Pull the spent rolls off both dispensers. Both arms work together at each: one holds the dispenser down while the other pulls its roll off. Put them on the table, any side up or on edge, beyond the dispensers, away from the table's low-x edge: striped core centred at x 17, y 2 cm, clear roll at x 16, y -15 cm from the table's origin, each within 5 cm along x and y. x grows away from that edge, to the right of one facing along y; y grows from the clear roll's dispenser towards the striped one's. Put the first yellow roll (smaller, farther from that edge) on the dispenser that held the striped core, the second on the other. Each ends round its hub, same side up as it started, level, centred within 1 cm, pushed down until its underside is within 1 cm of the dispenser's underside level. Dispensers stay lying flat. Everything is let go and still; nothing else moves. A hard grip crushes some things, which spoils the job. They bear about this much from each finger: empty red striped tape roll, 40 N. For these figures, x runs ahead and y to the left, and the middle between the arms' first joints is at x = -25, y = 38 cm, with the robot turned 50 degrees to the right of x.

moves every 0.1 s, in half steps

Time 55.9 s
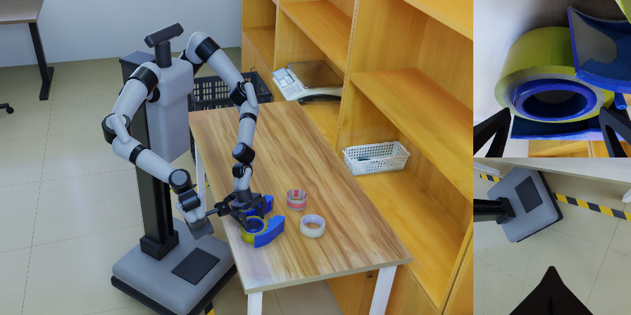C534 R471777547506589546544539419000e406699581 L516797578533589469570499571081e506715675

L497492499
L496472498
L497438499
L500414500
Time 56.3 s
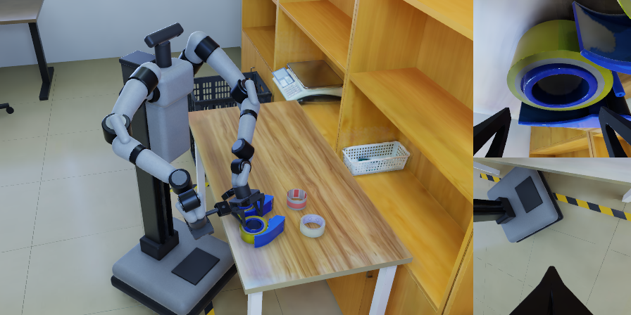C534 R471777547506589546544539419000e406699581 L515790578532589468571499571081e507712676

L507410500498498501510
L507422503500500500510
L503458505502500499506
L501488504
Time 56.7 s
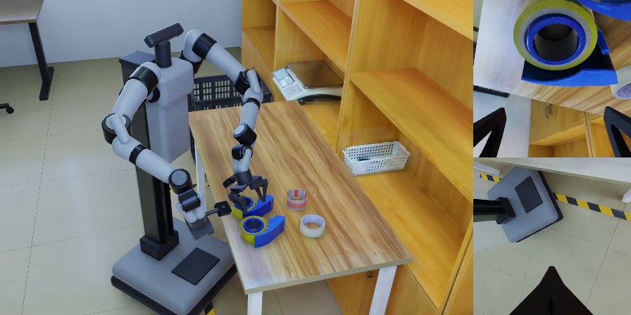C534 R471777547506589546544539419000e406699581 L516777577534589468570499571089e509705677

L498502504
L497502502
L497502502
L497502502
hold
